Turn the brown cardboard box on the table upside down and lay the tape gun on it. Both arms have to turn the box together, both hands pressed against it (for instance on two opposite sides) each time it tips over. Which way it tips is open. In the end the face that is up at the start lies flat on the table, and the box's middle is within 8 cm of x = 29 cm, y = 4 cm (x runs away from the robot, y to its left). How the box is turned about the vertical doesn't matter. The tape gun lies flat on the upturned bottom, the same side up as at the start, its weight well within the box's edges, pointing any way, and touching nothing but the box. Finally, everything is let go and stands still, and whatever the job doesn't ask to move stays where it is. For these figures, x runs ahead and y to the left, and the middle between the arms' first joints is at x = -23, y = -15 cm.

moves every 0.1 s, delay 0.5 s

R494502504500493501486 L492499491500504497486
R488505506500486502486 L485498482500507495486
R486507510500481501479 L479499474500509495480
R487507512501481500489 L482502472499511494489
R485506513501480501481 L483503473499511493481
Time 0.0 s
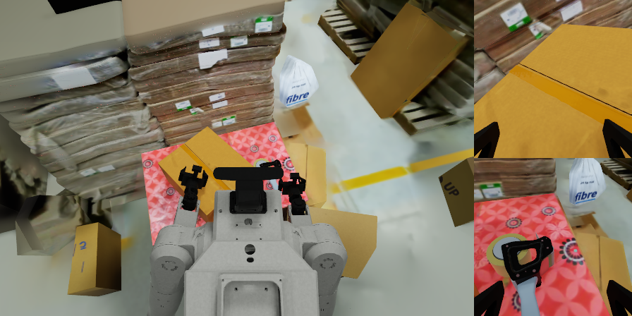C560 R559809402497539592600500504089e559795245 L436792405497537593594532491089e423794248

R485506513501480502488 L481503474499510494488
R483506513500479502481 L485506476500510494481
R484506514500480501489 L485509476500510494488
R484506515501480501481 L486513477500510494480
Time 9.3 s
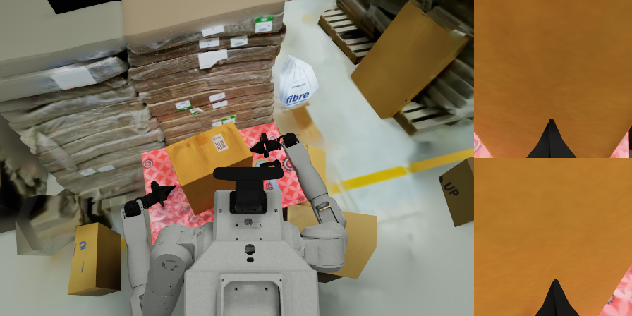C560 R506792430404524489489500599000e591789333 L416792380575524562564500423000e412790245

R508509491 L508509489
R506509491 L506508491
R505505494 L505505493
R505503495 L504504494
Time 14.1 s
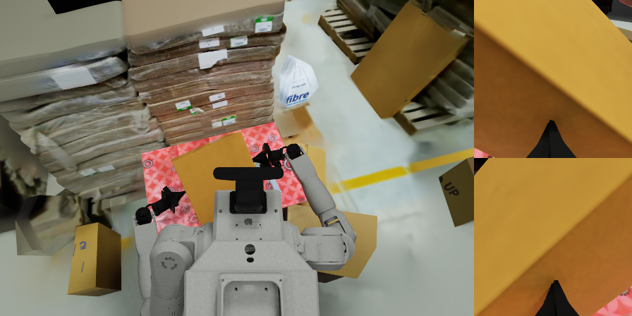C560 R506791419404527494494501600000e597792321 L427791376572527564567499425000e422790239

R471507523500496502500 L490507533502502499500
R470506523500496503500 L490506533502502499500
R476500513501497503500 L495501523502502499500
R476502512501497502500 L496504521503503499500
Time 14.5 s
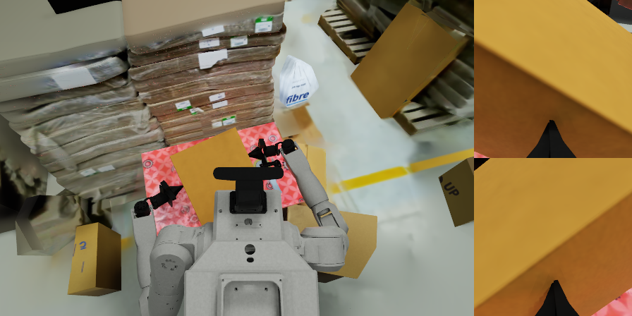C560 R501795427404527494494501600000e590791329 L423795384572526564566499425000e418793248

R476508516500496503500 L495509523503503498500
R474512516500496502500 L495512525501502498500
R474515515500497502500 L495515523
R475517513500497502500 L495517522502502499500
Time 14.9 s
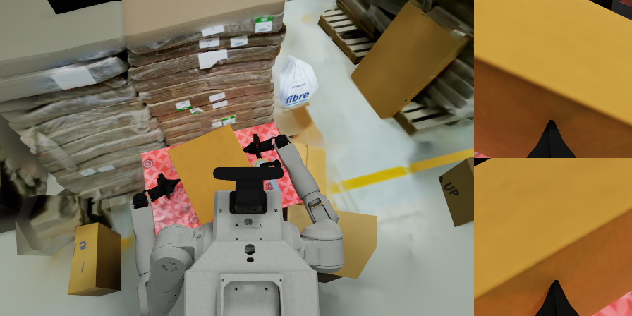C560 R495802439404527493493501600000e581790340 L416801397572528564567499425000e413796260

R478513508500497502500 L499513517
R479515506500497502500 L499515515
R480519507500497502500 L500520515503502498500
R480515504500497502500 L501516513
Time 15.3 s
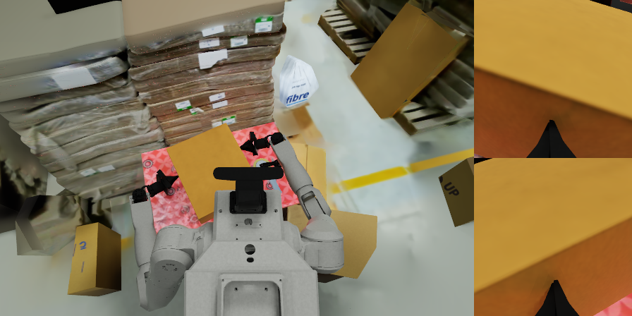C560 R491808446404527493493501600000e574788346 L412808404573527563566499425000e411797267

R493503504500497501500 L494503501e492498503
R503499505 L488500494e489495495
R507498505 L486500491
R512486507 L483489491
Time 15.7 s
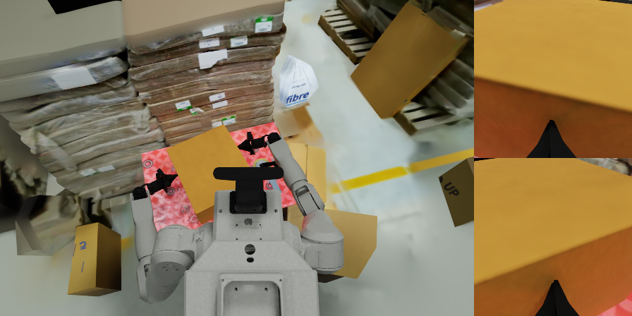C560 R488816452404526493493501600000e568785351 L409816409573527563565499424000e409798274

R516474510 L481477490
R511477507 L487481493
R508488506 L495492498
L502501500
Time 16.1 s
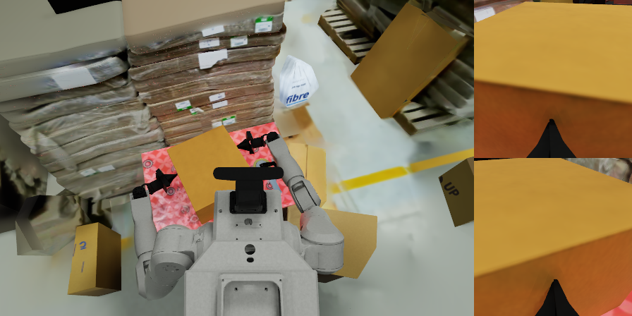C560 R488818454404525491491500600000e565783356 L407818410575524562564500423000e407798276

R498502498 L503503500
R497503498
R497501499
R498500499
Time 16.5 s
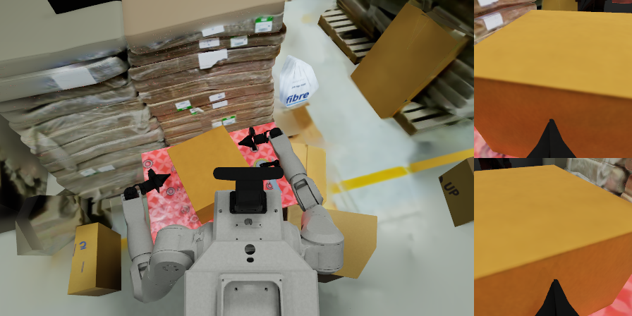C560 R492811457403524490490500600000e567781357 L400811408574524563564502423000e404796274

hold
hold
hold
R509505492499505498500 L495497496
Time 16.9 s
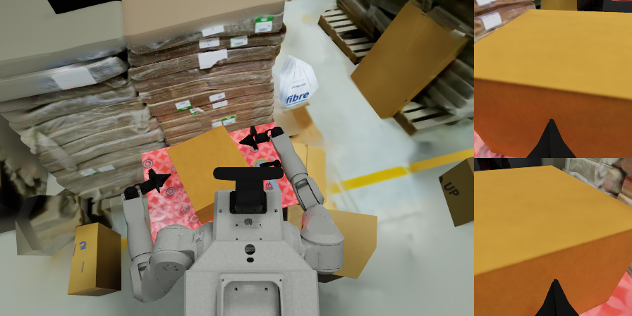C560 R493811457404525491490500600000e568781357 L401811408574524562564501423000e403796274

R510505491499506498500 L495497496
R519513482497509496500 L491496494
R519514488497508496500 L493497496
R524513483498510495516 L492496494500500501516
R526515480496513494516 L491495492500500501516
R521507480498511496514 L493496491499500501514
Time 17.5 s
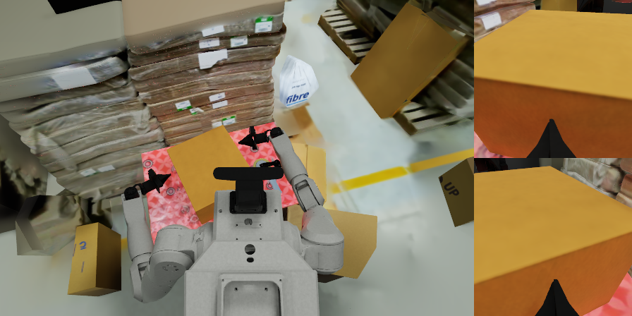C560 R491811456403525493493500600000e569782355 L400811407575523562564500423000e403796274

R524516476496511494518 L493495491499500501518
R527518477496514493517 L494494491500501500516
R522511479497511495510 L495495492500501500510
R523514478496512494517 L494496492500500501517
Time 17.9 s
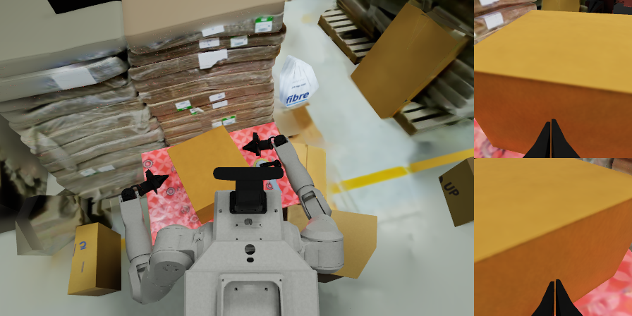C560 R499815450405531508510504599014e578789341 L397810405574523563564500423013e402795272

R525515477496514493517 L495495490500500501517
R520507481498510495511 L496496491500500501510
R521514477496511495518 L496497491500501500517
R526517478496515493517 L497496490500501500516
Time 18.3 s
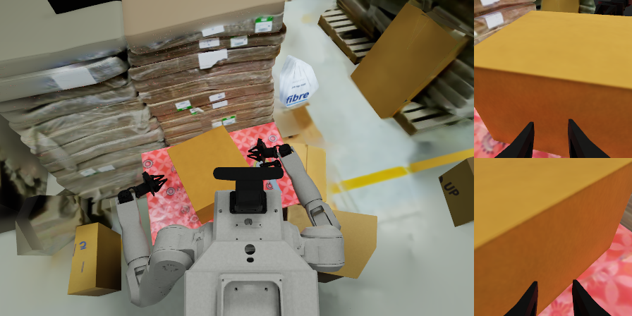C560 R507820441410538520525509596030e586794326 L394809401574524562564499423030e401794270

R519508480498511495510 L497496492501500501510
R519515476496511495518 L497496491501500501518
R523516476495515494517 L498497490500500500517
R519508481497511495510 L499497492500501500510
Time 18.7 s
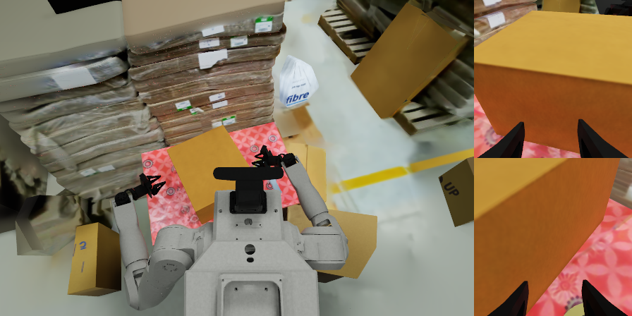C560 R514824435417546531540511591049e590796314 L393807399574524563565499424048e401793267

R516513477496510495500 L499498492
R520515477496514494500 L499497491
R516508483498511495500 L500497492
R514514477496511495500 L500498493
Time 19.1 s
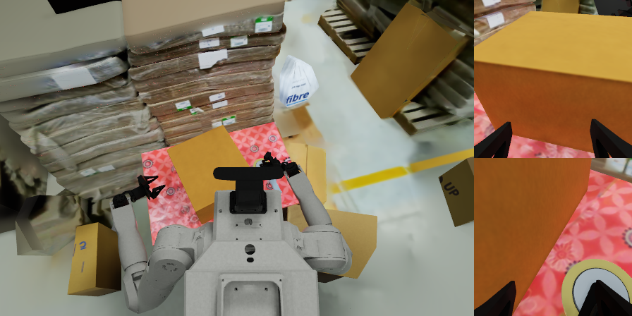C560 R523828428428554544558511581072e592798301 L391806395574524563565499424071e401793265

R519515476495514494500 L500498493
R515507483498511496500 L501498494
R512512479497510497500 L500498495
R516513482497512495500 L501498496
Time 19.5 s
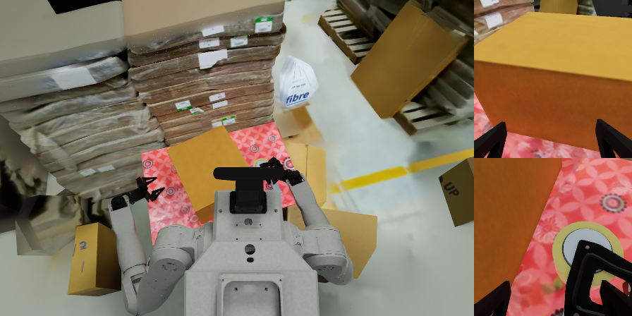C560 R531832421442561553572508569077e592799288 L391805392574524562564499423076e401792263

R516509484497512495500 L501498496
R507507487497506498500 L500499497
R506505491499505498500 L501499498
R511504493499506497500 L501499499
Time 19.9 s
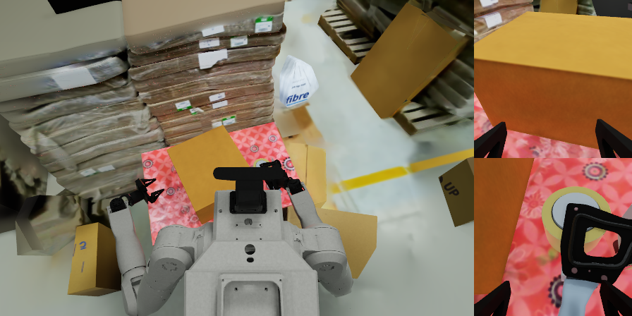C560 R537837413455568558582506557077e588799276 L391805390574524562564499423076e401791261

R511504494499506497500 L500498499
R506504493499505499500 L500499499
R506505493499504499500 L500499498
R506503495499504498500
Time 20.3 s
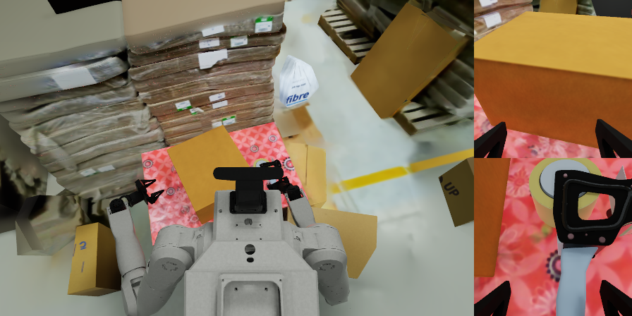C560 R541841407465572560589504546077e582800268 L391805389575524562564499423076e401791260

R507503496499504498500
R507502496500504498500
R505502496500503499500e501499495
R503501497e503499498
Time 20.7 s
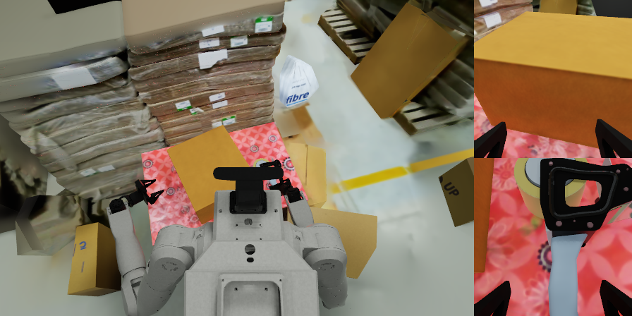C560 R545843405472574561592502539077e579800265 L391805389575524562564499423076e401791260

R502500500
R502499501
R502499501
R502499501
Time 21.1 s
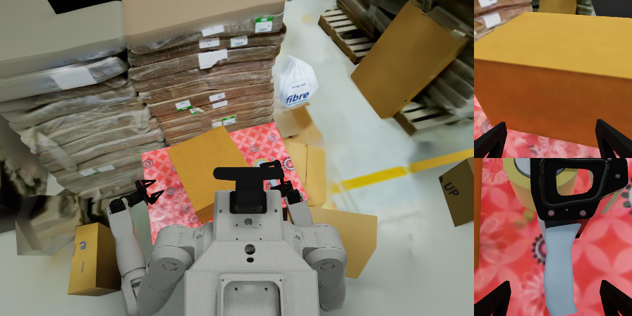C560 R547844403477575562594501534077e577800263 L391805389575524562564499423076e401791259

R502499501
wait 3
R499510510
R497521520
R495529526500499500500
R493527528
R494517519
R494514514500499500491
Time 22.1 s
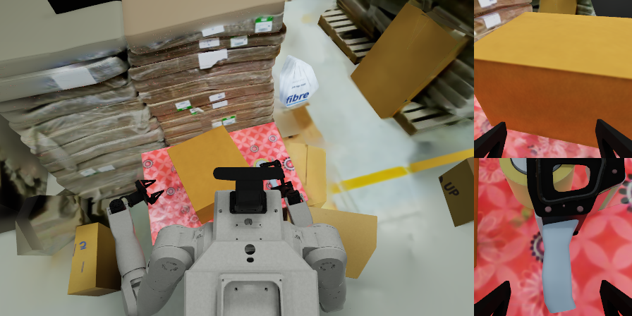C560 R547844403477575562594501534077e577800263 L391805389575524562564499423076e401791259

R494513514500499500491
R495513508500499500460
R497504505500500500460
R497498503501500501460
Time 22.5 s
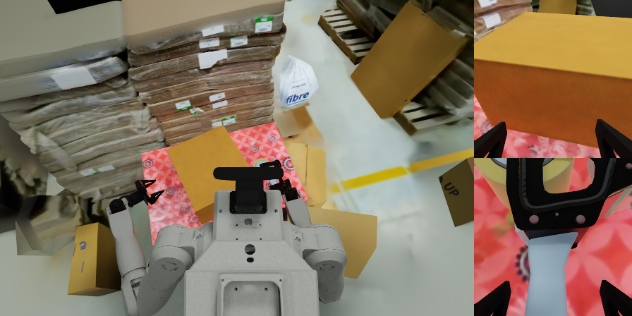C560 R547856413478576561594500534077e576802272 L391805389575524562564499423076e401791259

R498499501500500501460
R498499501500500500460
R498499501500500500460
R498489501
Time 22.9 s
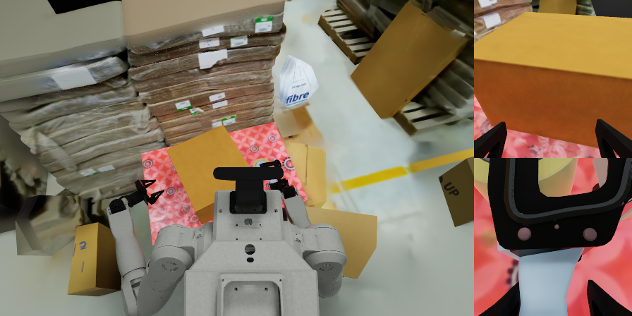C560 R546860415477576561594500535051e575803276 L391805389575524562564499423076e401791259

R498479502501499501490
R497465505506496503490
R495456508510492504490
R498451511513490505490
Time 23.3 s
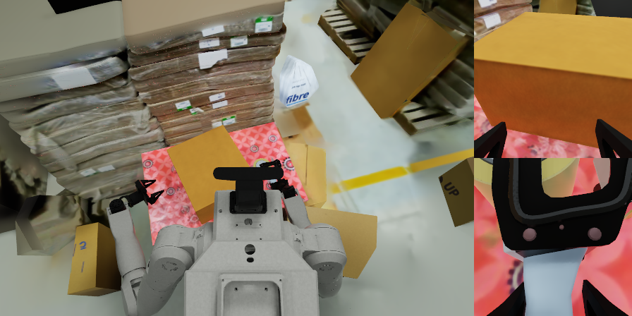C560 R545859415477576561593500536047e575803276 L391805389575524562564499423076e401791259

R501450513515490505490
R501449512515490506490
R499449508514490506490
R499463507510493504490
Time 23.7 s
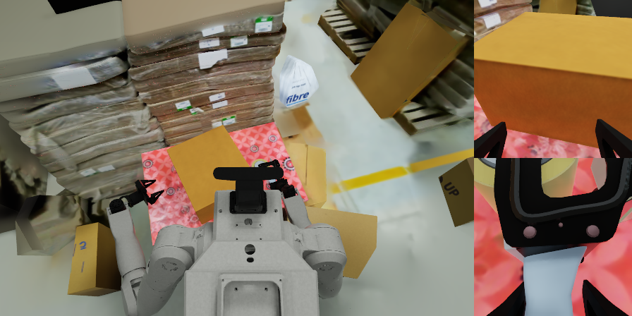C560 R543854414473576560592502539047e576802275 L391805389575524562564499423076e401791259

R500478506506497502490e511496503
R500489505503499501490
R498489505503500502490
R497488505503500502490
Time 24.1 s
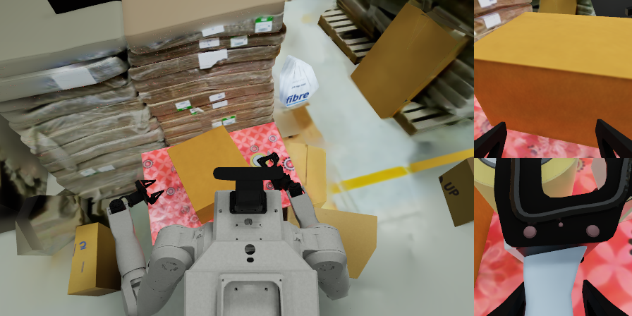C560 R543838416459563566585501552047e586800274 L391805389575524562564499423076e401791259

R497488506503499502490
R498489505503499501490
R500492504
R500495502
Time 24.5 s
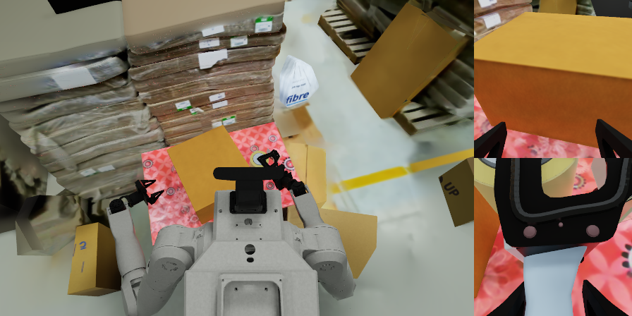C560 R544835416457561567584500554047e590798274 L391805389575524562564499423076e401791259

hold
hold
hold
R501481508501498501490
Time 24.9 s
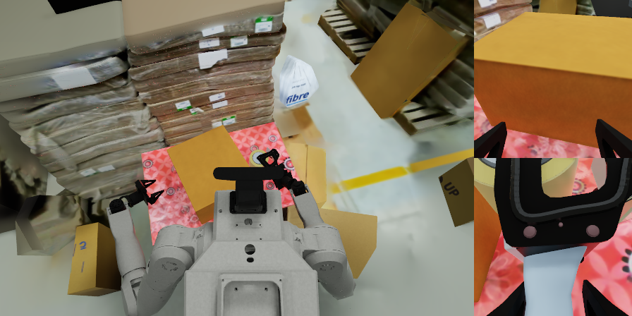C560 R543833417456559567584500554047e590798274 L391805389575524562564499423076e401791259

R501462515502496502490
R499443522505493503490
R496434525507491502490
R485439519505489501490
R475444513503487501490
R462453506502485500490
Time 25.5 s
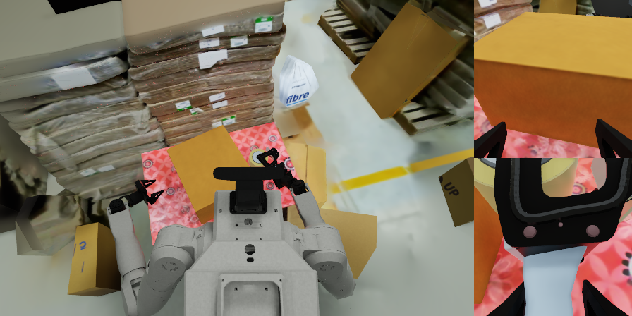C560 R542828419452558566582503557047e592798278 L391805389575524562564499423076e401791259

R453460501502483499490
R455474497501486498490
R462485497500489497490
R469491498500492496490e504494527
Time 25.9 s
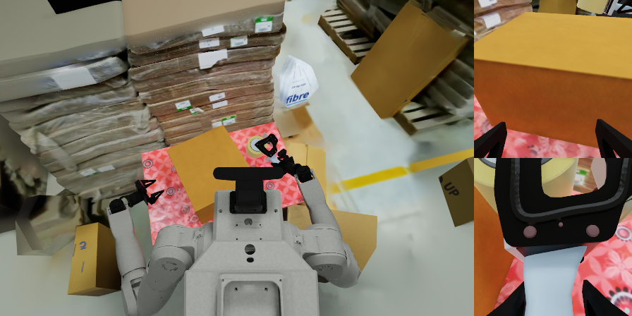C560 R539806426444553564575500566047e597796288 L391805389575524562564499423076e401791259

R479495499500494497490e505494520
R478496498499493498490
R474499498499493497490
R465501496498492496490
